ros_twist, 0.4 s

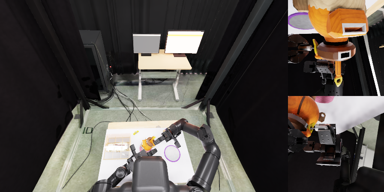R 370 -91 204, -45 87 -21, -29 8 95, 0. L 323 -85 159, 52 -85 -13, -12 -22 97, 12. Camera -42 38 1211, 68 -4 -73, -3 -100 2

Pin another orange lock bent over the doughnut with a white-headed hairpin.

right_twist: {linear: {x: 0.000, y: 0.000, z: 0.000}, angular: {x: 0.00, y: 0.00, z: 0.00}}
right_gripper: {position: 0.000}
left_twist: {linear: {x: 0.010, y: 0.008, z: 0.004}, angular: {x: 0.00, y: 0.00, z: 0.00}}
left_gripper: {position: 0.000}
